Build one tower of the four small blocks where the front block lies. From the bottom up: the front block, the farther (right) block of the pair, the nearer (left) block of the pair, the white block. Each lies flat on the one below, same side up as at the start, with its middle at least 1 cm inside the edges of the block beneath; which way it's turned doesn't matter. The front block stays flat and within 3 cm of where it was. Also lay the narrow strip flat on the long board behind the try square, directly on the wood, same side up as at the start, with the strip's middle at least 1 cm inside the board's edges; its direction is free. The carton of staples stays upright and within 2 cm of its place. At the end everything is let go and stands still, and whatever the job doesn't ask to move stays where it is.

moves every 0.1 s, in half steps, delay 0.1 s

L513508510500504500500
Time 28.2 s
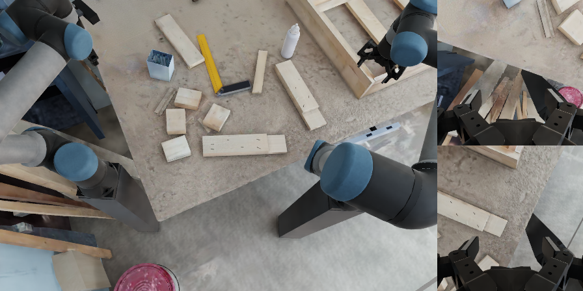C567 R632704406500600500573500432085 L396703419501600501572500430085

L547528531500516500500
L600562559500536500500
L651600575499554502500
L695632573499566502500
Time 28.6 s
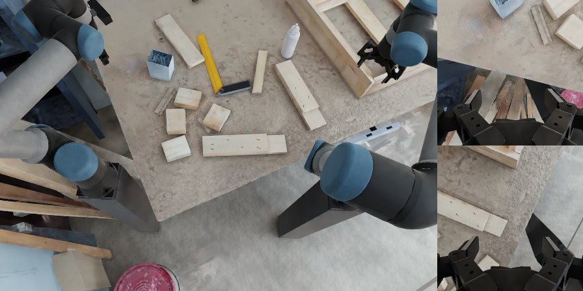C567 R632704406500600500573500432085 L408709427501600501562500421085

L722658552499572502500
L732676521499576502500
L724684488498578503500
L701680460498574503500
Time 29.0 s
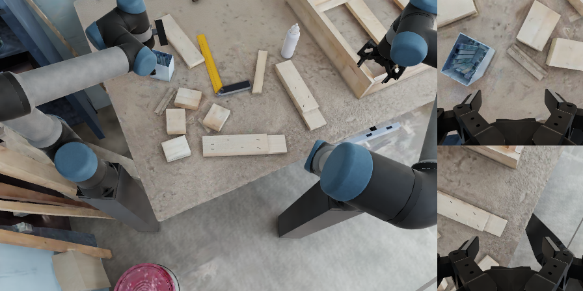C567 R632704406500600500573500432085 L447737435501600501521501402085

L664660444499564502500
L618630441499548502500
L569584456499530502500
L529540476499514502500
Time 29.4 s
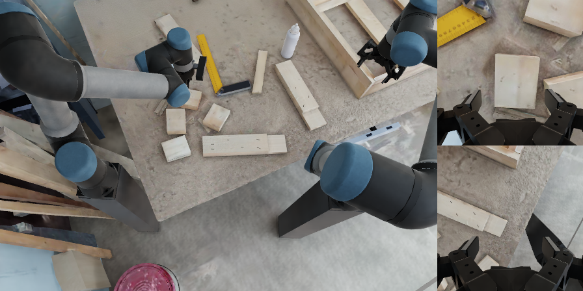C567 R632704406500600500573500432085 L476763427501600500484501401085

L504514490
L495506497
L495506497
L495504497
